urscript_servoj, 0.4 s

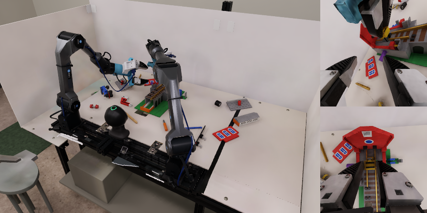R joints 41 129 -121 -21 66 49, 457 23 250, 48 0 -88, -2 -100 -1, 33. L joints -3 102 -43 56 -42 11, 440 142 249, 74 -57 -36, -64 -42 -64, 69. Camera -543 -509 840, 71 40 -57, 49 -87 0
servoj([0.7163, 2.2565, -2.1203, -0.3656, 1.1567, 0.8636]) # right
rq_move(164) # right
servoj([-0.0527, 1.7727, -0.7587, 0.9702, -0.7335, 0.1955]) # left
rq_move(68) # left

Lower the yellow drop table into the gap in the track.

servoj([0.7168, 2.2621, -2.1165, -0.3786, 1.1538, 0.8732]) # right
rq_move(255) # right
rq_move(66) # left
